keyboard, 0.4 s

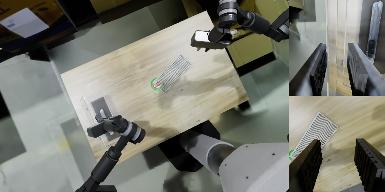R 273 934 300, 0 100 1, 100 0 -10, 32. L -219 1000 -63, -49 87 -6, 79 47 40, 20. Camera 1169, 0 100 8, 100 0 0

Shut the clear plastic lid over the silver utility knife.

R> x1 L> d19 f11 w9 k2 j6 z3
